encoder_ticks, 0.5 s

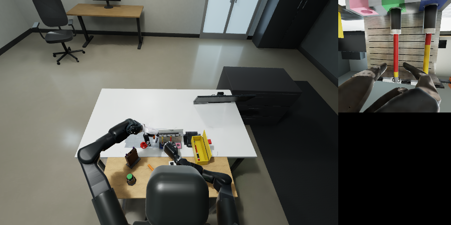R joints -54 -21 68 7 -115 9 21, 563 18 123, 98 -12 -17, 13 99 0, 29, tips 5 97 177, 6 145 193, -8 97 125, -27 96 127, -46 98 126. L joints -107 52 -94 12 -30 -7 -41, 453 127 290, -53 -24 -81, 66 -72 -21, 36, tips 37 93 158, 40 153 167, 38 104 106, 57 107 99, 74 111 95. Camera -47 37 1144, 66 0 -75, 3 -100 3
1432,1809,2818,2129,738,2153,2284,29,5,97,177,6,145,193,-8,97,125,-27,96,127,-46,98,126,835,2637,976,2190,1707,1964,1577,36,37,93,158,40,153,167,38,104,106,57,107,99,74,111,95

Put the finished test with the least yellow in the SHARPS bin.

1418,1823,2806,2215,755,2169,2210,35,5,97,176,6,144,193,-8,97,125,-27,96,127,-46,98,126,835,2637,976,2190,1707,1964,1577,35,37,93,158,40,153,167,38,104,105,57,107,99,74,111,95
